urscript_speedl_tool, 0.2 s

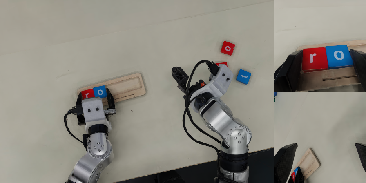R 121 939 266, -30 66 69, 65 67 -36, 82. L -113 997 242, -13 36 92, 99 0 14, 65. Camera 1013, 0 97 24, 100 0 0

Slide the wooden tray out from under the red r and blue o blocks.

speedl(in_tool([0.000, 0.000, 0.000, 0.00, 0.00, 0.00]), a=5) # right
rq_move(0) # right
speedl(in_tool([0.003, 0.024, 0.007, -0.09, -0.03, 0.04]), a=5) # left
rq_move(105) # left
